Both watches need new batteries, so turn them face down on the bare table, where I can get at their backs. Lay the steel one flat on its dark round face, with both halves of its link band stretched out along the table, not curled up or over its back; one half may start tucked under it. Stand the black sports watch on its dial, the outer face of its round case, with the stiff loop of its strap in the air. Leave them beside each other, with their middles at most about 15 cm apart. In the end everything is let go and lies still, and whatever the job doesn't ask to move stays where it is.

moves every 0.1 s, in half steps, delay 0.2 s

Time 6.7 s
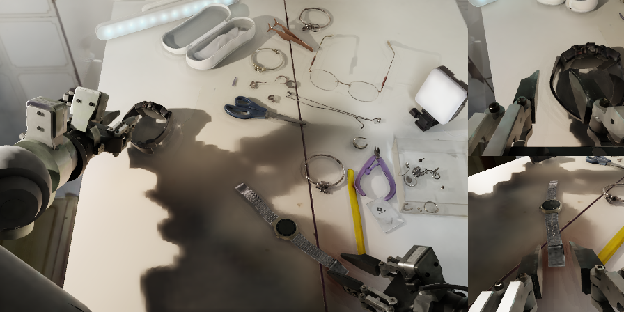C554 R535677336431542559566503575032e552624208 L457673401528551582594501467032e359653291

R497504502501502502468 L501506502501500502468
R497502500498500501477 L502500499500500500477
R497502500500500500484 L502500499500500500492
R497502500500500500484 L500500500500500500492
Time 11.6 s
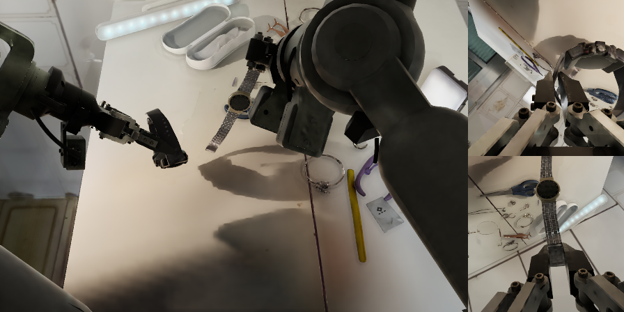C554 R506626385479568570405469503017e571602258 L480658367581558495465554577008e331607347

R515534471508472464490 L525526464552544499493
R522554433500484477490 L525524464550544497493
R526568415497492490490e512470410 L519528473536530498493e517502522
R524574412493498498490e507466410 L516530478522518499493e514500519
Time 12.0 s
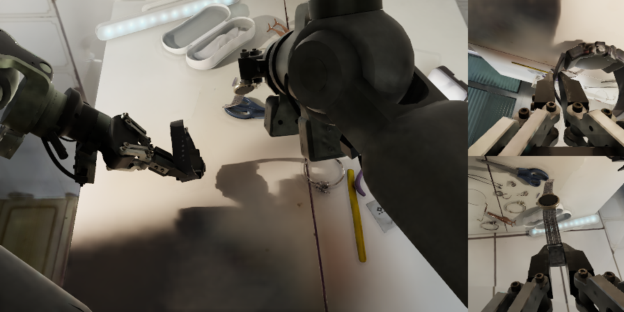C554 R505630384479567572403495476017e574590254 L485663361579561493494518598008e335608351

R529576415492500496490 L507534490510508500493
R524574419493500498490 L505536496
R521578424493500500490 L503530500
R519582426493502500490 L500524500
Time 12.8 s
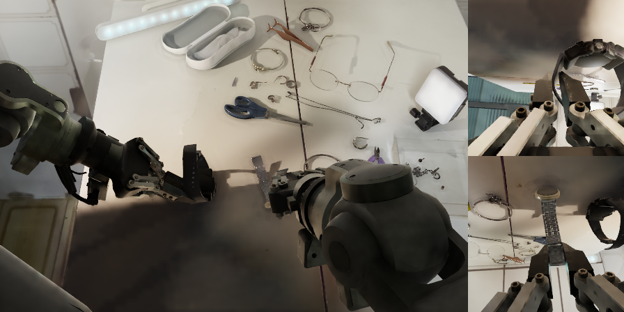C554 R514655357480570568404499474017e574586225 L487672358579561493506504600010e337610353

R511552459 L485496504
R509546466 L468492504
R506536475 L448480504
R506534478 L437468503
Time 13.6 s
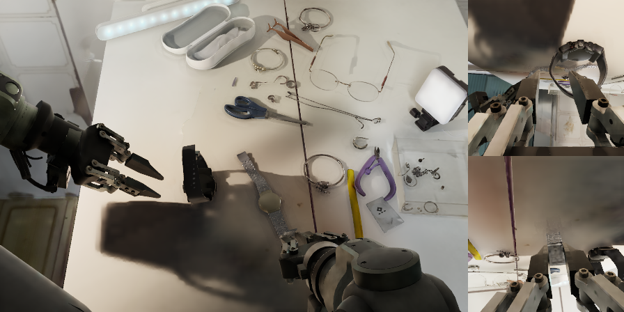C554 R518672343481572566403498474023e571584215 L473663359579561492506505600031e328588350

R502486486 L486478501
R504464482 L495492504
R511424474
R515394466
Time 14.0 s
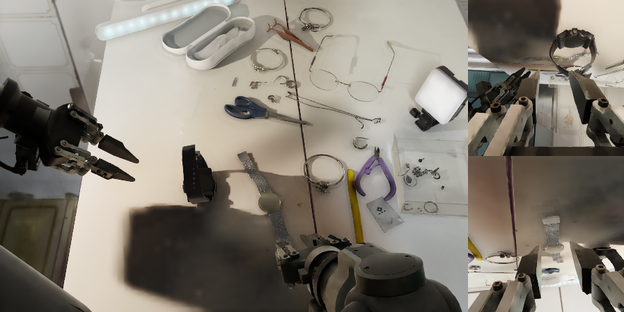C554 R518670341480573566403497474033e570583212 L467656360578562492507504600031e324573346

R515404474
R514430485
R507468492
R504488499
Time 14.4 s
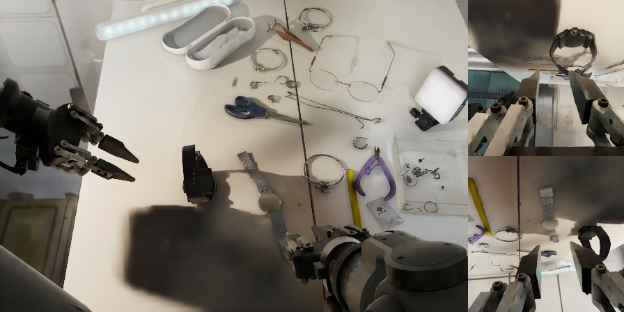C554 R519654335480573566404497474033e565577201 L467656359579561492507504600031e324573346

hold
hold
hold
hold
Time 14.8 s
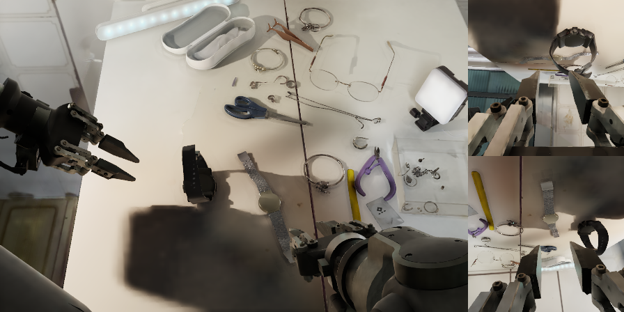C554 R520651335481572566403498474033e564576199 L467656360579561493506504600031e324573346

hold
hold
hold
hold
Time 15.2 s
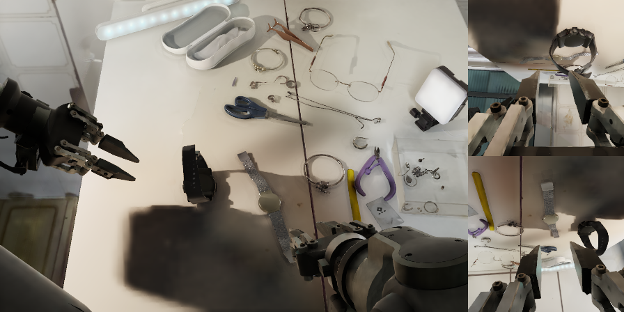C554 R520651334481572566403498474033e564576199 L467656360579561493506504600031e324573346

hold
hold
hold
hold
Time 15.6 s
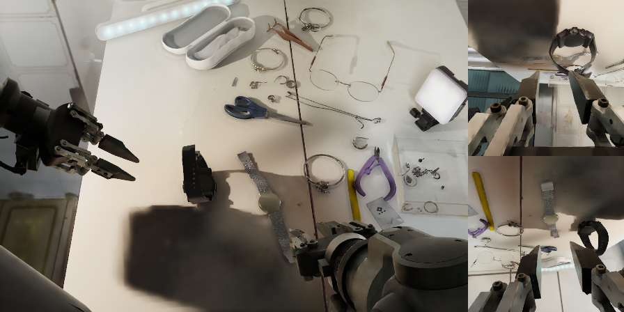C554 R520651334481572566403498474033e564576199 L467656360579561493506504600031e324573346

done
